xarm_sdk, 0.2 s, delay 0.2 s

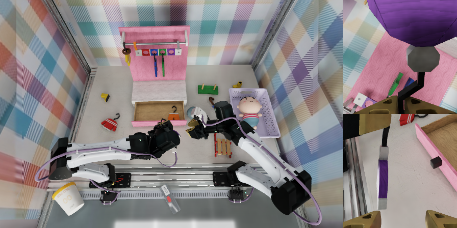R 185 -79 214, 17 85 -50, 92 -31 -23, 33. L 203 23 238, 87 -22 -45, -4 86 -51, 5. Camera -161 1 954, 50 0 -87, -1 -100 -1
right.set_servo_cartesian([184.9, -79.2, 213.7, -154.9, -56.7, 49.8])
right.set_gripper_position(305)
left.set_servo_cartesian([203.4, 22.6, 237.9, -131.6, 47.4, -137.4])
left.set_gripper_position(45)

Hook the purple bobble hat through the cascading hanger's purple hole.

right.set_servo_cartesian([184.3, -78.1, 216.3, -154.5, -57.4, 49.7])
right.set_gripper_position(307)
left.set_servo_cartesian([202.4, 18.8, 239.8, -122.9, 47.3, -128.1])
left.set_gripper_position(0)
